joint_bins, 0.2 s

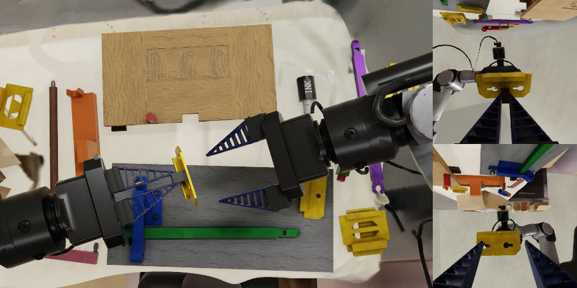R joints -36 -36 23 -80 -112 84 5, 311 -19 192, -26 88 -40, -96 -27 3, 67. L joints 6 28 -2 -113 105 62 -10, 305 51 211, 31 -93 -18, 95 32 0, 14. Camera 304 1 749, 10 -3 -100, 0 -100 3

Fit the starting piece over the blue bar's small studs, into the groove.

136 121 132 109 139 119 141 86 126 126 130 130 127 133 161 0
